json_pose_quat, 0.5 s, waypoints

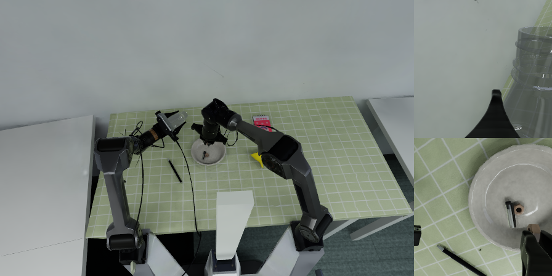R 354 18 109, 11 10 -99, -49 -86 -14, 7. L 492 133 105, 66 -75 -11, -65 -49 -58, 49. Camera -187 35 930, 57 -1 -82, -6 -100 -3
{"right": {"position": [0.354, 0.018, 0.109], "rotation": [0.064, -0.963, 0.257, -0.041], "gripper": 0.007}, "left": {"position": [0.492, 0.133, 0.105], "rotation": [0.075, 0.552, -0.499, 0.663], "gripper": 0.049}}

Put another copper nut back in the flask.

{"right": {"position": [0.420, 0.077, 0.188], "rotation": [0.137, -0.930, -0.209, -0.268], "gripper": 0.002}, "left": {"gripper": 0.044}}
